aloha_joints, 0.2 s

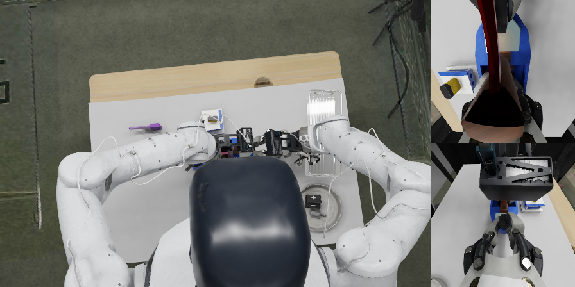R joints -42 -47 -3 -62 -73 -36 -43, 321 -96 99, -1 94 -34, 100 1 -1, 11. L joints 27 -75 15 -74 42 -17 -37, 321 -13 49, 0 -34 -94, -100 0 0, 8. Camera 93 29 1625, 16 -1 -99, -9 -100 0
[0.474, -1.301, 0.255, -1.295, 0.726, -0.288, -0.649, 0.06, -0.726, -0.818, -0.047, -1.087, -1.277, -0.625, -0.750, 0.09]

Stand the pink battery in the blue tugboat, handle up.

[0.474, -1.301, 0.255, -1.295, 0.726, -0.288, -0.649, 0.18, -0.726, -0.818, -0.047, -1.087, -1.277, -0.625, -0.750, 0.00]
